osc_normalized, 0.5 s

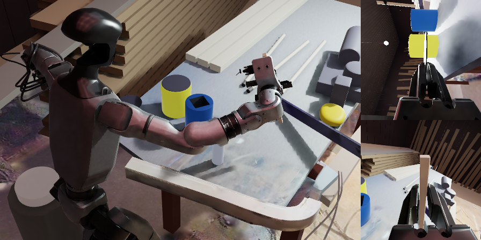R 399 -271 303, 76 65 -2, 62 -72 31, 11. L 186 162 56, 72 -69 0, -1 -1 -100, 2. Camera -428 -830 957, 51 56 -65, 74 -67 0

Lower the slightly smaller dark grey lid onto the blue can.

[0.000, 0.000, 0.000, 0.000, 0.000, 0.000, 1.00, 0.045, -0.063, 0.148, 0.004, -0.005, -0.018, 1.00]
